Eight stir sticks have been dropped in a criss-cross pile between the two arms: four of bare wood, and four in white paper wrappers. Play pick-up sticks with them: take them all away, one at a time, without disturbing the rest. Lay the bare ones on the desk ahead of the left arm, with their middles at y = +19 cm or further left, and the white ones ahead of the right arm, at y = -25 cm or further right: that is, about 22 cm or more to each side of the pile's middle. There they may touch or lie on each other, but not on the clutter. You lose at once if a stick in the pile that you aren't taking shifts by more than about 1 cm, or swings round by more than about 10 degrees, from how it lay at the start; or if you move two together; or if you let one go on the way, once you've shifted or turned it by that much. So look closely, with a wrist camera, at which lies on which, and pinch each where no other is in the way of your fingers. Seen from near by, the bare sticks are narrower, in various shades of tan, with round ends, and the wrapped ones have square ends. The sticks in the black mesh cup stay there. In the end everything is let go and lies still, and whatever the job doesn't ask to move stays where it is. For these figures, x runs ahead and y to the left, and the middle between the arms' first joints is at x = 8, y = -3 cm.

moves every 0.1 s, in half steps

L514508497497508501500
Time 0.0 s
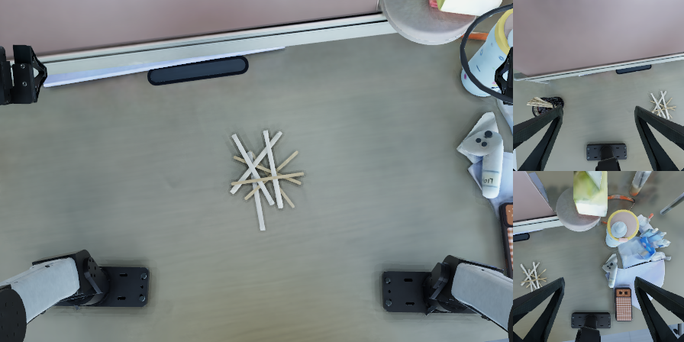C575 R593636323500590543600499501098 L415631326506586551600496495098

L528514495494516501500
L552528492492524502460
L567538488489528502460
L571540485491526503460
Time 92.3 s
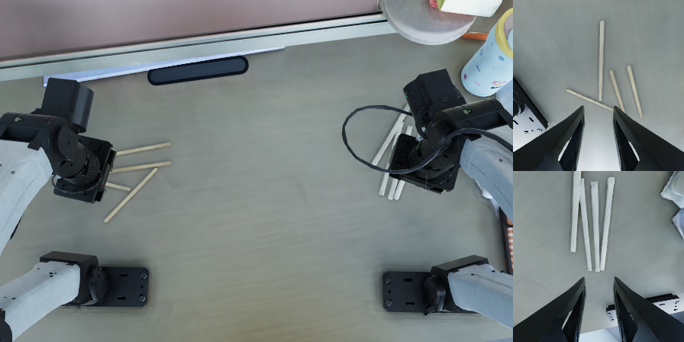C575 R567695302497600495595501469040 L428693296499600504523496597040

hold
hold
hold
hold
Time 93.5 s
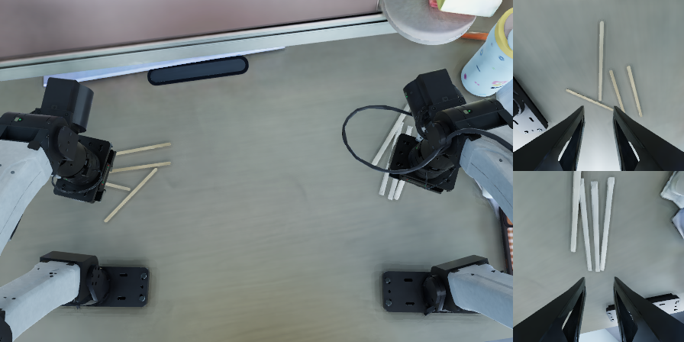C575 R567695302497600495595501469040 L428693297499600504523496597040

done
